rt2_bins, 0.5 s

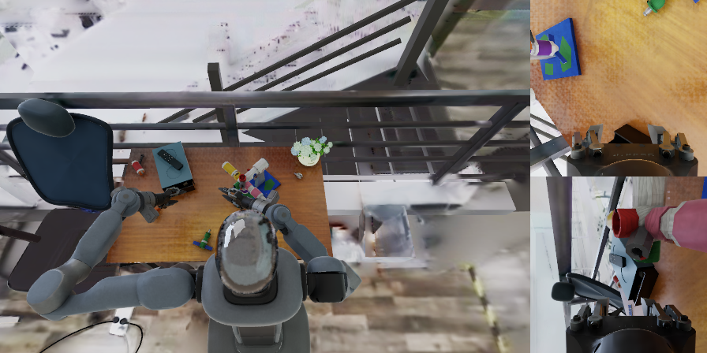R 418 136 184, 52 78 -34, -25 -24 -94, 44. L 433 329 119, 45 -42 -79, -43 67 -60, 63. Camera -157 -35 1370, 48 -1 -88, -2 -100 0

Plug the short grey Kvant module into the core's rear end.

0 128 128 128 128 128 128 144 113 162 122 166 146 140 97
